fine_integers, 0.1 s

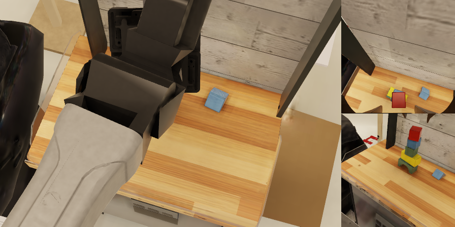R 305 -3 189, 67 21 -71, 30 -95 0, 54. Camera 40 -103 753, 35 11 -93, 30 -96 0
30538,-258,18860,-27748,-4330,-11340,5421

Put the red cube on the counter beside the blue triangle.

30692,-293,18359,-27753,-4318,-11321,5494
